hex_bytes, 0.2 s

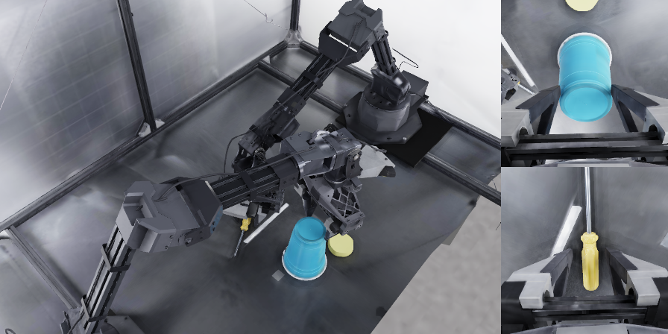R -7 897 609, -4 98 -17, -96 1 28, 36. L 136 759 508, -10 99 -6, 49 0 -87, 56. Camera 912, 0 76 65, 100 0 0

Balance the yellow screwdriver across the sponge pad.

800800800800800800DB280080080080080080028C
